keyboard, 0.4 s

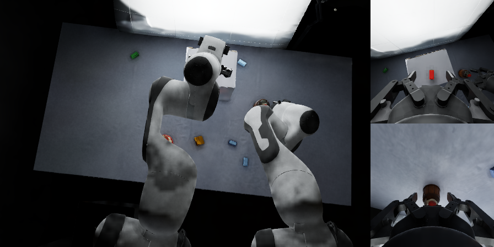R 304 1267 334, -18 92 36, -89 1 -46, 85. L 85 1068 435, 17 90 41, 93 -1 -36, 85. Camera 1308, 0 98 21, 100 0 0

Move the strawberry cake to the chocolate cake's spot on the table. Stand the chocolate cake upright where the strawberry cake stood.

R> s1 x1 L> a30 f23 s42 i1 q1
